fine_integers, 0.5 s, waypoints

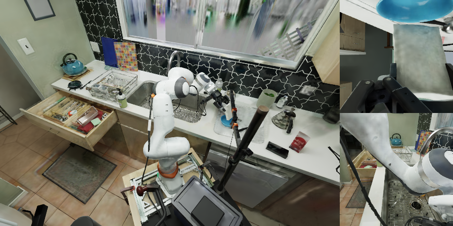R 147 -578 382, -89 -20 -40, 22 -98 0, 64. Camera -439 200 1169, 65 -32 -69, -44 -90 1
14742,-57779,38222,25192,2743,-16446,6400

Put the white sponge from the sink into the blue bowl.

14649,-57512,38022,25244,2644,-16490,2323
